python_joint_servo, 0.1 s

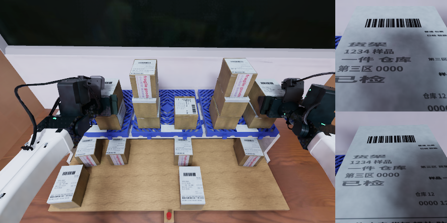R joints -18 96 83 -8 -18 -6, 506 -370 334, 94 1 -33, 1 -100 -1, 77. L joints 0 91 81 -14 1 -1, 496 250 333, 91 0 -41, 1 -100 0, 77. Camera 48 6 713, 71 2 -70, 2 -100 0
right.servo_j([-0.314, 1.671, 1.456, -0.143, -0.319, -0.109])
right.gripper.move(0.077)
left.servo_j([-0.001, 1.587, 1.409, -0.251, 0.020, -0.020])
left.gripper.move(0.077)

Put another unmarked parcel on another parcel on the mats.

right.servo_j([-0.314, 1.672, 1.457, -0.140, -0.314, -0.104])
right.gripper.move(0.096)
left.servo_j([-0.001, 1.586, 1.409, -0.251, 0.021, -0.020])
left.gripper.move(0.096)
